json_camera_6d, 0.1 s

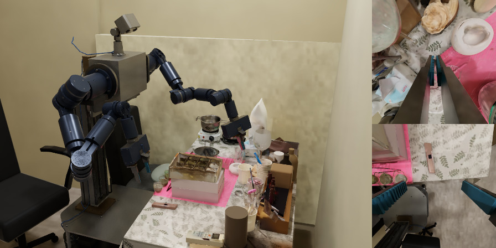R -184 221 1575, 24 94 26, -34 33 -88, 92. L 308 127 1973, 31 93 18, -83 36 -44, 4. Camera 900, 0 -94 -34
{"right": {"position": [-0.184, 0.221, 1.575], "rotation": [0.910, -0.123, -0.397, -0.340, 0.328, -0.881], "gripper": 0.092}, "left": {"position": [0.308, 0.127, 1.973], "rotation": [0.473, 0.012, -0.881, -0.825, 0.357, -0.438], "gripper": 0.004}}

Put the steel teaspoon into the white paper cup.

{"right": {"position": [-0.184, 0.221, 1.574], "rotation": [0.910, -0.123, -0.397, -0.341, 0.328, -0.881], "gripper": 0.092}, "left": {"position": [0.308, 0.127, 1.974], "rotation": [0.475, 0.013, -0.880, -0.826, 0.352, -0.440], "gripper": 0.000}}
